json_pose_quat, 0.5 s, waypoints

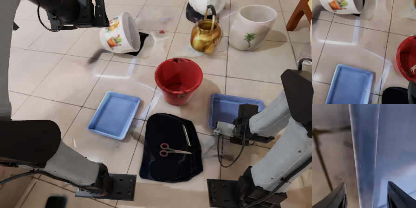R 250 -313 29, 31 -26 -91, 91 -18 37, 45. L 400 236 495, 65 0 -76, 0 -100 0, 98. Camera -3 0 712, 51 11 -85, 6 -99 -9
{"right": {"position": [0.250, -0.313, 0.029], "rotation": [0.205, 0.768, 0.606, 0.042], "gripper": 0.045}, "left": {"position": [0.400, 0.236, 0.495], "rotation": [0.001, -0.938, -0.001, -0.347], "gripper": 0.098}}

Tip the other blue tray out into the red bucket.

{"right": {"position": [0.249, -0.298, 0.130], "rotation": [0.181, 0.815, 0.545, 0.077], "gripper": 0.046}, "left": {"position": [0.401, 0.236, 0.495]}}
